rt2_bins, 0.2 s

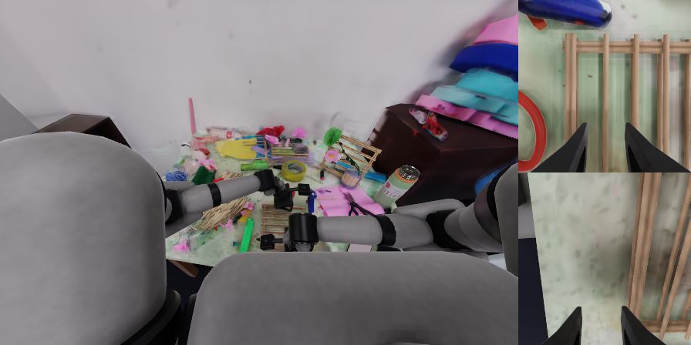R 253 -58 65, -1 -7 -100, 100 -6 0, 27. L 437 -67 67, -3 -44 -90, -100 5 1, 27. Base. Camera 64 60 663, 69 0 -72, 0 -100 0

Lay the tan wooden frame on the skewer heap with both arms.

0 128 128 128 128 128 128 177 128 128 128 128 128 128 176 136 130 128
